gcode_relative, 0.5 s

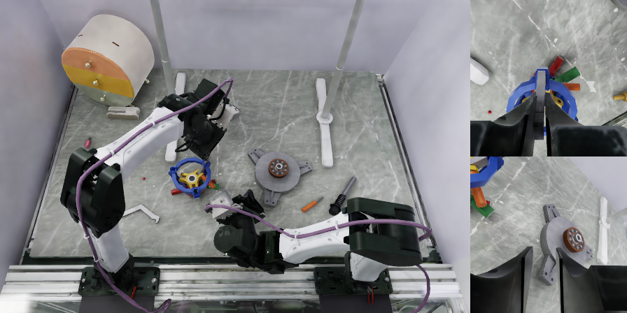R 197 -14 118, 97 15 -17, 23 -75 63, 27. L 313 91 137, 26 -26 -93, -68 -73 1, 9. Camera -175 42 954, 51 -4 -86, -1 -100 4

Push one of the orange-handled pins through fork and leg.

T1 G91 G1 X-0.5 Y0.2 Z0.4 A0.0 B0.2 C-0.4 S27.6
T2 G91 G1 X7.2 Y5.9 Z-0.4 A0.5 B-0.2 C16.7 S0.0
